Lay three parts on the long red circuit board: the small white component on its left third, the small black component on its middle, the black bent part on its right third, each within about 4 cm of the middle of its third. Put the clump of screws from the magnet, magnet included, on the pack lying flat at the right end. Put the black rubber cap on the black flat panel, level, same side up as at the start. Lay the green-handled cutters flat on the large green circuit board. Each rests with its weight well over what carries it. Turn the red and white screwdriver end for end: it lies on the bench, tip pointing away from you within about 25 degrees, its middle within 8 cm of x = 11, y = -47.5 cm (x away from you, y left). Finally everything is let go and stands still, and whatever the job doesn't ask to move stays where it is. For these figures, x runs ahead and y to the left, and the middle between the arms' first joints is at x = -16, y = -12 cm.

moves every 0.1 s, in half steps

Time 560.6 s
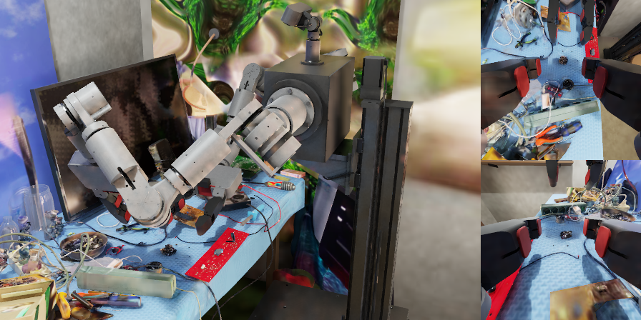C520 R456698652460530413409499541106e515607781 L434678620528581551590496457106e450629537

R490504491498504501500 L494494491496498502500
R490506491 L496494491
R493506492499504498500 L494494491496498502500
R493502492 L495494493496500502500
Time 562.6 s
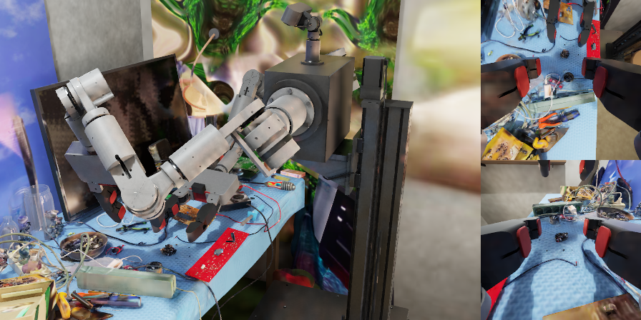C520 R450700647455530416412499547106e515612778 L430674614524586545591496460106e447623537

Le499488492
hold
hold
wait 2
R496508491498500501478
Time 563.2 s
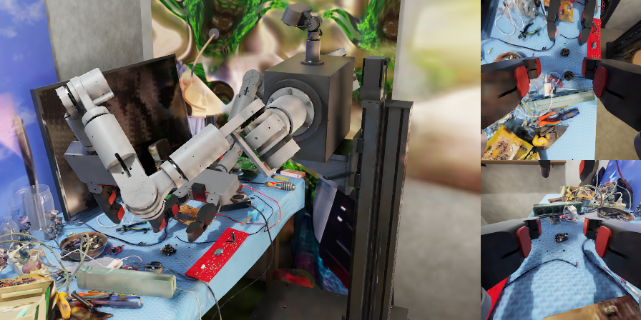C520 R449701647454529416412499548087e515613777 L430674614523586545592496460106e447622536

R491516484500500500478
R493516483500500500515
R494512485
R494512485
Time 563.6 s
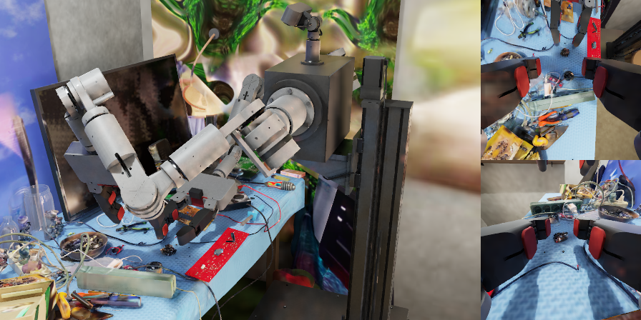C520 R447704644454529416412499548078e515616774 L430674614523586545592496460106e447622536

R497508488500500500520
R499510492
R498512494500500500505
R498512494500500500517
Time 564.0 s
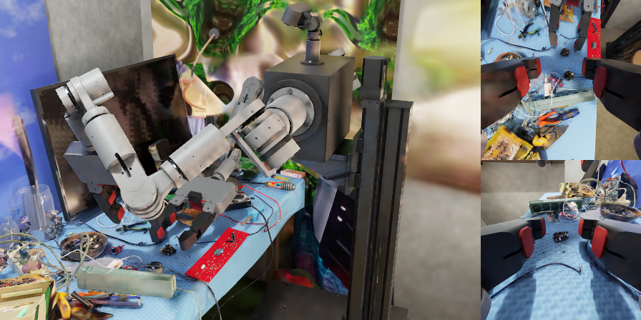C520 R447706643454529416412499548083e515618772 L430674614523586545592496460106e447622536

R498510494
R498508494500500500510
R500506494500500500509
R498506496
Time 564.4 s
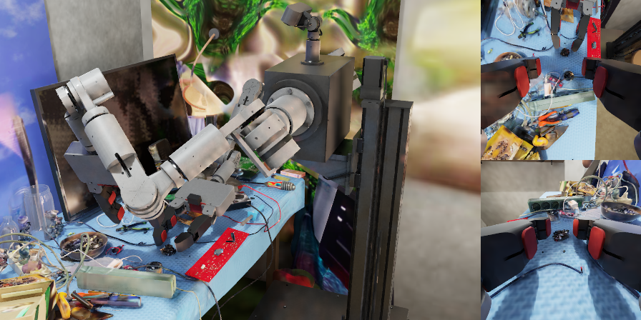C520 R446708641454529416412499548077e515620770 L430674614523586545592496460106e447622536

R499508498500500500516
R500508500
R502508499
R499506498500500500521
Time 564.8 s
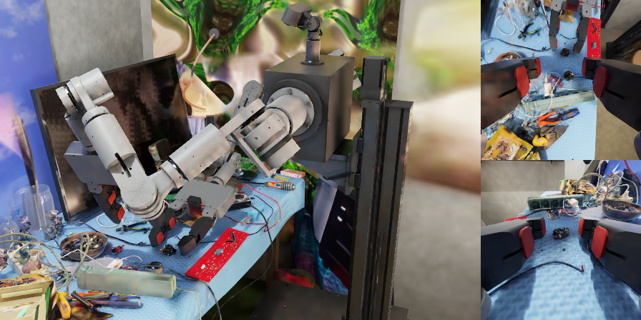C520 R446709641454530416412499548091e515621769 L430674614523586545592496460106e447622536

R499506498
R500502500500500500505
R502502499500500500518
R501504497
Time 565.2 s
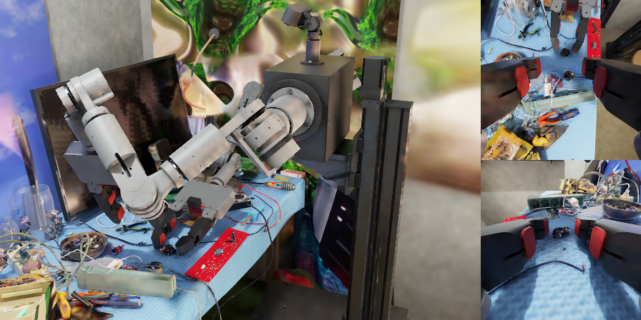C520 R446710641454530416412499548080e515621769 L430674614523586545592496460106e447622536

R499506498500500500511
R500504500500500500506
R500504500e505510507
R500504500500500500514e505510507
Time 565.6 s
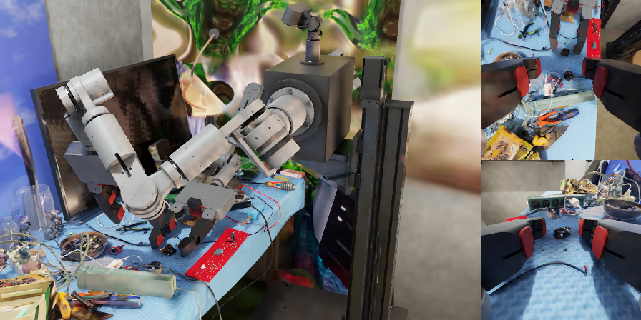C520 R446710640454529416412500548091e516623769 L430674614523586545592496460106e447622536

R502504499
R501506502500500500506
R500504500500500500520
R500504500
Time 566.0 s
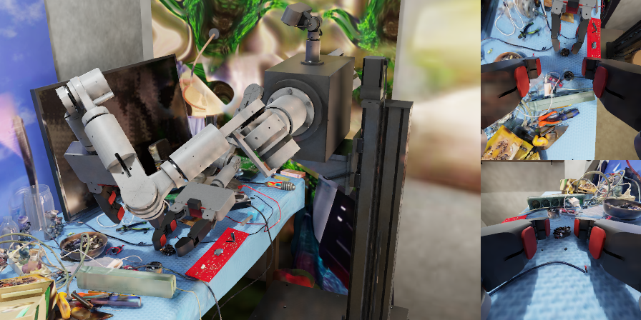C520 R446711640454529416412500548078e516624769 L430674614523586545592496460106e447622536

R500504500500500500516
hold
R500502500500500500507
R505510502
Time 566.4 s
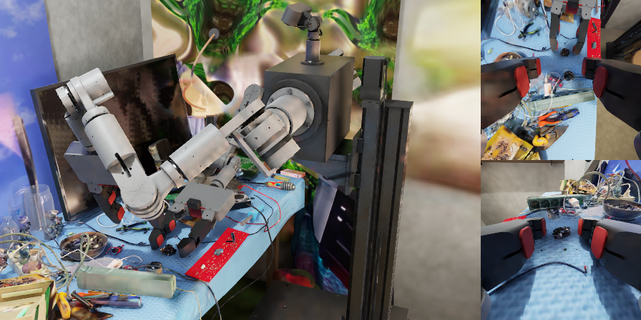C520 R446711640454528416412500548082e516624769 L430674614523586545592496460106e447622536

R503504501
R501504502501500502515
hold
R502500499500498500510
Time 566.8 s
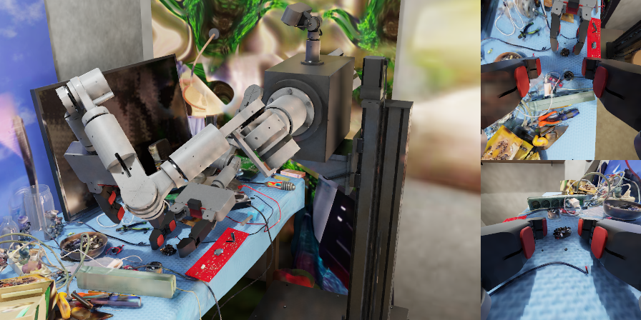C520 R446711640454528416412500548084e516624769 L430674614523586545592496460106e447622536

hold
R500502500502500499508
hold
R501502502500500500507
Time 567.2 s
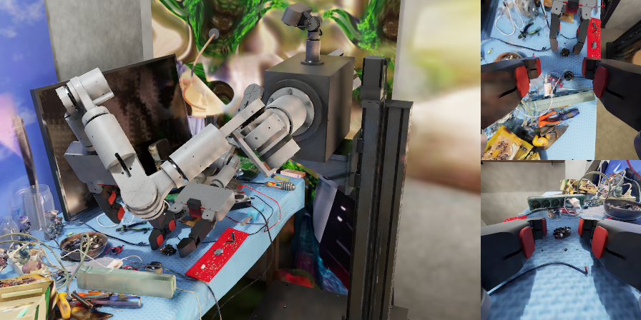C520 R446711640454528416412500548087e516624768 L430674614523586545592496460106e447622536

hold
R500500500500500500507
hold
hold
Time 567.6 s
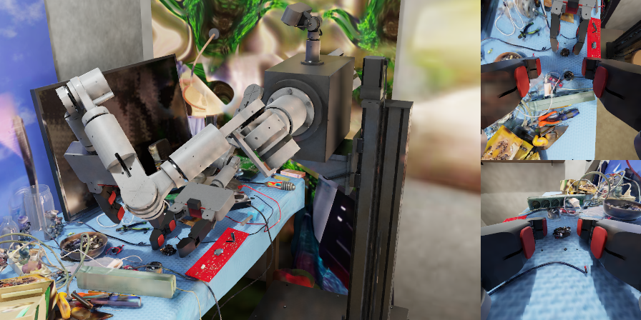C520 R446711640454528416412500548084e516624769 L430674614523586545592496460106e447622536

hold
hold
R500502500500500500460
R500504500500500500460
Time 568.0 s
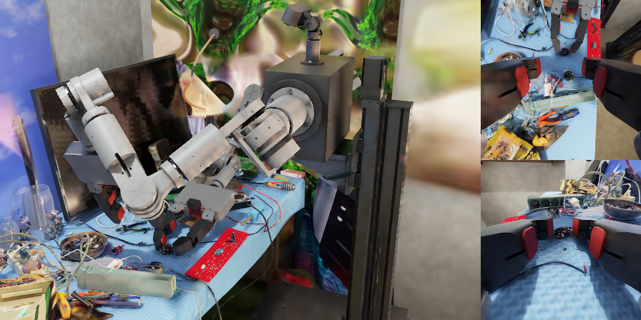C520 R446711640454528416412500548044e516624768 L430674614523586545592496460106e447622536

R502506499500500500465
R502502499500500500462
R500504500500500500481
R500506500500500500486
